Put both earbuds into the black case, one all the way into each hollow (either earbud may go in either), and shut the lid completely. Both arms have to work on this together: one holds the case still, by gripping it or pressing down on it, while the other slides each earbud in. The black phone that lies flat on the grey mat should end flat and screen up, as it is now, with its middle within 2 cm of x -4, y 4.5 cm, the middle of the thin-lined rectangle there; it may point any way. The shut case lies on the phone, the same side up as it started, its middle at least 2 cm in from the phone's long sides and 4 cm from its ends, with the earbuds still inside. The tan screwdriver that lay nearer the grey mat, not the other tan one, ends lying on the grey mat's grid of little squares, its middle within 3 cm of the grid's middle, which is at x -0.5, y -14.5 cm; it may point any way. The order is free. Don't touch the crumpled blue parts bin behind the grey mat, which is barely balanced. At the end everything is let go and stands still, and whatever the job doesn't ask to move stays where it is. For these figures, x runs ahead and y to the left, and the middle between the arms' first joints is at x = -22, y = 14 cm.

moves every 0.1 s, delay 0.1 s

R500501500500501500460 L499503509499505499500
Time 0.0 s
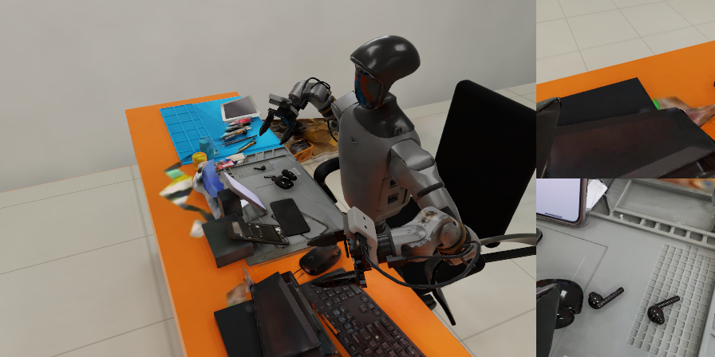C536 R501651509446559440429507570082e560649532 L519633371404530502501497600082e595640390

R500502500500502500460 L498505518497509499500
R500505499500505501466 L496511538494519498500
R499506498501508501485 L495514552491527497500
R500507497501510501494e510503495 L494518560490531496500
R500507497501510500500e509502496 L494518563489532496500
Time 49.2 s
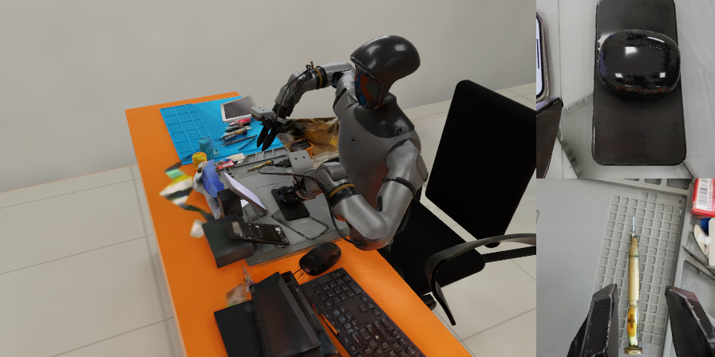C536 R493661512453582468445500583024e555613543 L518663459479571567596500529080e549634393

done
